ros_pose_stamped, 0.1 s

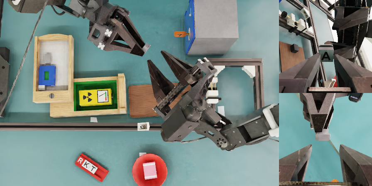R 16 -22 171, 75 66 -10, 57 -56 60, 38. L 59 22 169, -49 -85 -19, -63 20 75, 18. Camera -162 14 804, 18 1 -98, 1 -100 -1
right_pose: {position: {x: 0.0162, y: -0.0224, z: 0.1710}, orientation: {x: -0.576, y: -0.466, z: -0.671, w: 0.026}}
right_gripper: {position: 0.0382}
left_pose: {position: {x: 0.0593, y: 0.0220, z: 0.1690}, orientation: {x: 0.630, y: -0.442, z: 0.059, w: 0.636}}
left_gripper: {position: 0.0179}

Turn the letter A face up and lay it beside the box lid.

right_pose: {position: {x: 0.0133, y: -0.0233, z: 0.1719}, orientation: {x: -0.574, y: -0.467, z: -0.672, w: 0.029}}
right_gripper: {position: 0.0388}
left_pose: {position: {x: 0.0593, y: 0.0220, z: 0.1690}, orientation: {x: 0.631, y: -0.442, z: 0.058, w: 0.635}}
left_gripper: {position: 0.0000}
